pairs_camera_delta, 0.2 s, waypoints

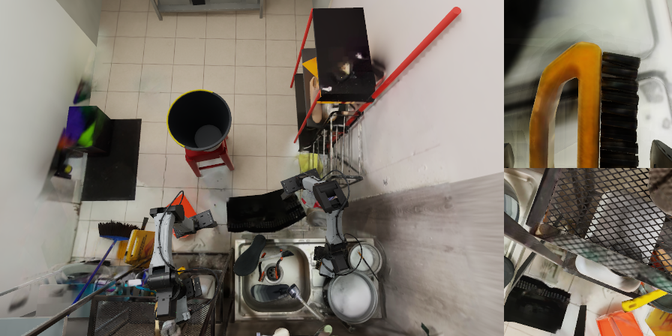R -248 499 988, 18 61 77, -93 36 -7, 98. L 363 459 1281, 1 56 83, -98 -18 13, 78. Camera 1382, 0 -22 -98

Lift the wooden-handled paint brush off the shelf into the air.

R: position x=+0 y=+0 z=+0 | L: position x=-2 y=-8 z=+6 rotation rx=+0.9 ry=-0.5 rz=+0.1 grip=+1
